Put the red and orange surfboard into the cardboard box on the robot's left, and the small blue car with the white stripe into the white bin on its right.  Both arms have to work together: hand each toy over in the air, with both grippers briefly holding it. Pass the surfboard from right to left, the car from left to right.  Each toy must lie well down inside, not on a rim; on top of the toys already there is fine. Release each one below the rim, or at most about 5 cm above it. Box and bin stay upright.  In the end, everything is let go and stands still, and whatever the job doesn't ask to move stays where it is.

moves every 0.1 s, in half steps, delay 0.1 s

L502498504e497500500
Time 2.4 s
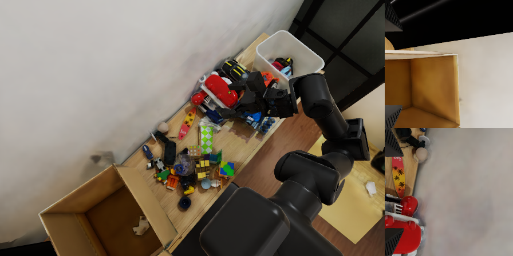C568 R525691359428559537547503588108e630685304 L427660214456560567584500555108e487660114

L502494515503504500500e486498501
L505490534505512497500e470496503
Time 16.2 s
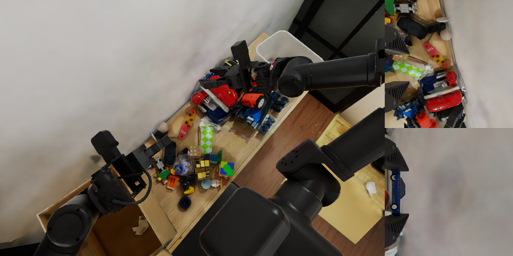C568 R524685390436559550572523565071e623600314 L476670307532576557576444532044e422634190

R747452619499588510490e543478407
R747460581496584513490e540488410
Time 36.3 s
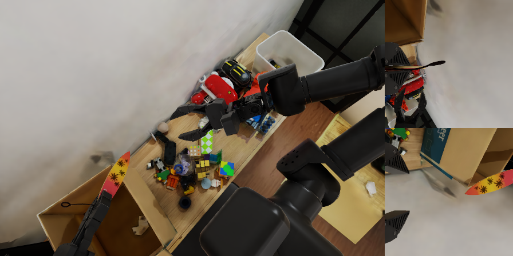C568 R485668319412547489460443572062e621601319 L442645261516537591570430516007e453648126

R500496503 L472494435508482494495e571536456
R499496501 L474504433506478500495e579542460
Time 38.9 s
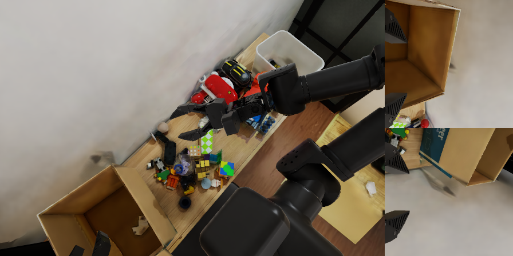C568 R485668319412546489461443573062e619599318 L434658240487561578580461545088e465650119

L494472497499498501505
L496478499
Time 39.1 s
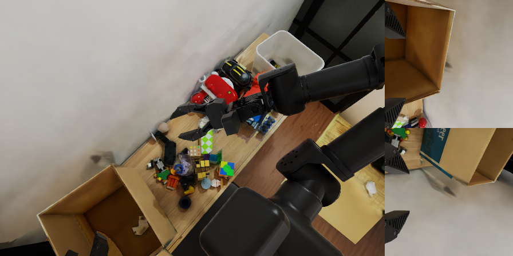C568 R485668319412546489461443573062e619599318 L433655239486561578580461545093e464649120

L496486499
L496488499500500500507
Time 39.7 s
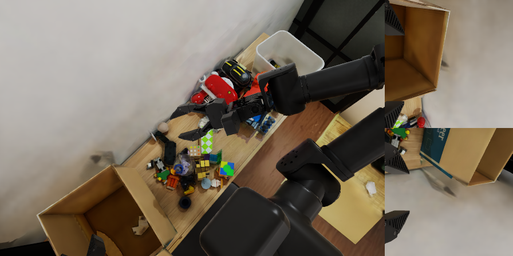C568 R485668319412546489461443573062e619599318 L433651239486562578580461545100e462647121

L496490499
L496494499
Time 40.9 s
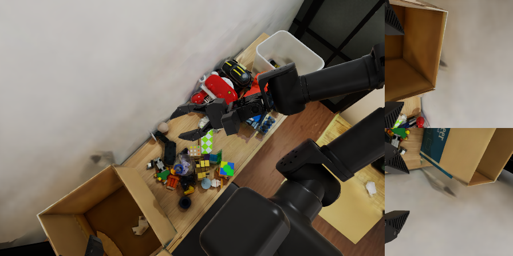C568 R485668319412546489461443573062e618598317 L432649239486562577580461546100e462646121

hold
hold
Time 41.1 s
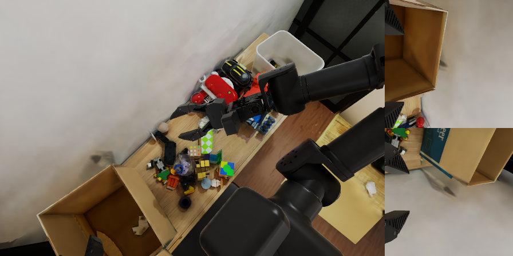C568 R485668319412546489461443573062e618598317 L432649239486562577580461546100e462646121

hold
hold
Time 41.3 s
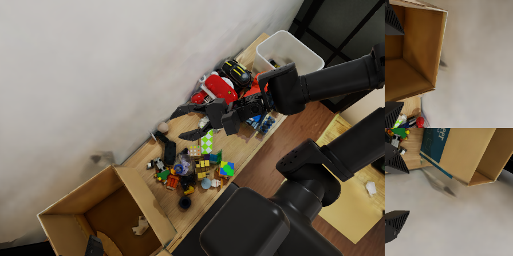C568 R485668319412546489461443573062e618598317 L432649239486562577580461546100e462646121

hold
hold
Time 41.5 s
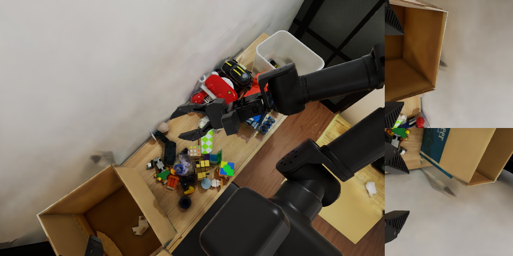C568 R485668319412546489461443573062e618598317 L432649239486562577580461546100e462646121

done
